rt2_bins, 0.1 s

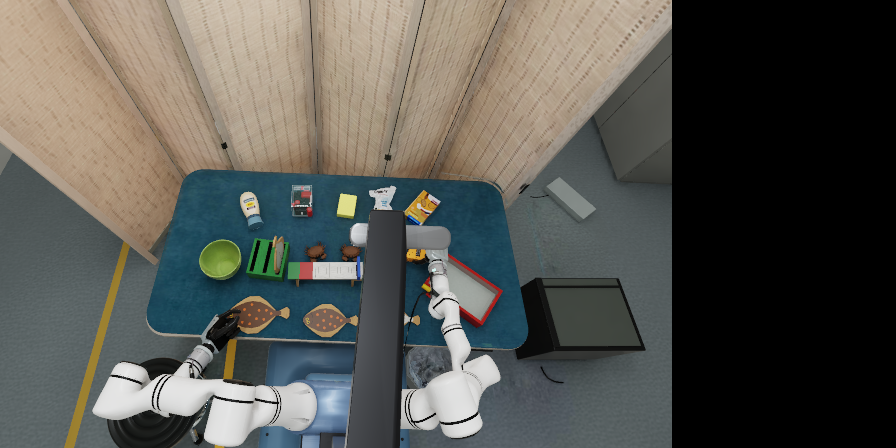R 525 -293 40, 24 66 -71, 94 -35 0, 65, tips -32 62 139, -36 140 137, -30 80 72, -46 84 67, -64 89 60. L 257 330 138, 64 -58 50, 67 11 -73, 22, tips 34 82 133, 39 120 131, 32 81 71, 49 85 65, 65 90 57. Camera 4 31 1297, 45 -1 -89, 2 -100 2

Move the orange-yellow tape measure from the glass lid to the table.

0 128 129 127 130 128 126 145 128 128 128 128 128 128 128 128 128 128 128 128 128 128 128 128 128 128 128 128 128 182 128 128 128 128 128 128 128 128 128 128 128 128 128 128 128
